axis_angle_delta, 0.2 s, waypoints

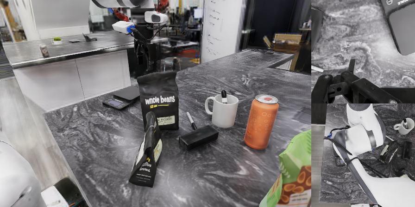R 556 161 176, -1 3 -100, 34 94 2, 88. Camera 32 -371 394, 65 60 -46, 66 -75 -4

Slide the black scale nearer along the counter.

position: 2.8 2.7 -2.5; rotation: -0.22 -0.14 0.97 6.1; gripper: 8.8
